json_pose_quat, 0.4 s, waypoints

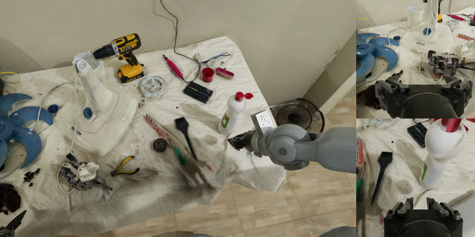R 412 -233 85, 50 12 -86, 22 -97 -1, 30. L 299 475 165, 75 -28 -60, -36 -93 -1, 102. Camera 95 33 846, 50 -10 -86, -19 -98 0
{"right": {"position": [0.412, -0.233, 0.085], "rotation": [0.035, -0.958, -0.108, -0.265], "gripper": 0.030}, "left": {"position": [0.299, 0.475, 0.165], "rotation": [0.079, 0.878, -0.165, 0.442], "gripper": 0.102}}

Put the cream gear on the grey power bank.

{"right": {"position": [0.484, -0.097, 0.080], "rotation": [0.043, -0.951, -0.144, -0.270]}}
